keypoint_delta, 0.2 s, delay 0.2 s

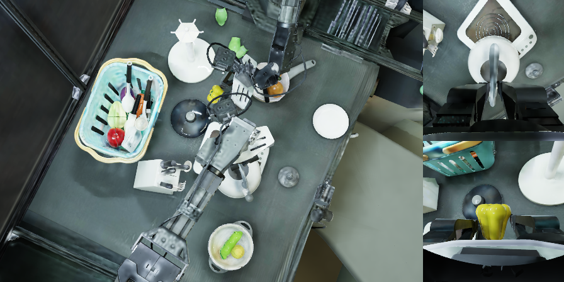R 10 1185 381, -65 76 -5, 26 29 92, 47. L 53 1082 177, 1 99 -11, 92 3 39, 9. Camera 1280, -1 98 21, 100 1 0

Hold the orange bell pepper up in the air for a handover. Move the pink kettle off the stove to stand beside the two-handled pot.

R525482491504497511472472429 L544482462498500506516502511
